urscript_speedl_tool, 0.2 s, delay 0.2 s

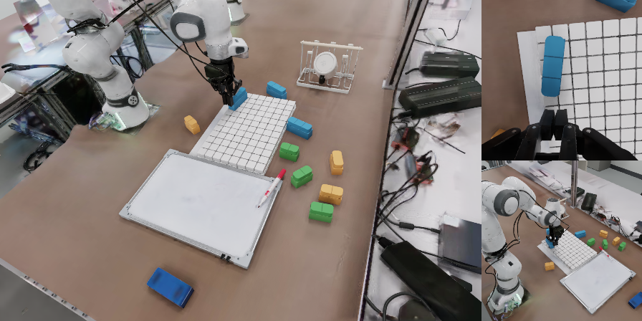R -115 623 834, -1 100 -2, 88 0 -47, 0. Camera 722, -8 76 65, 99 11 0

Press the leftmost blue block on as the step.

speedl(in_tool([0.142, -0.006, -0.011, -0.01, 0.01, 0.22]), a=5)
rq_move(68)
